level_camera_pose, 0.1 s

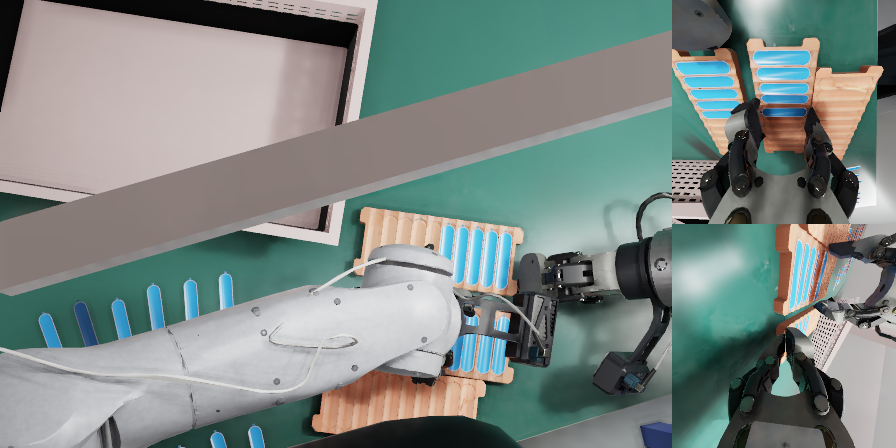R 200 1164 119, -81 58 -6, -58 -81 -4, 0. L 109 1156 63, 22 97 -3, -15 1 -99, 56. Camera 1186, 0 99 16, 100 0 0
R550791280419558494442419496000 L527789266522597497485501401056

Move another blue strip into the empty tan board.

L527790266522597497485501401052
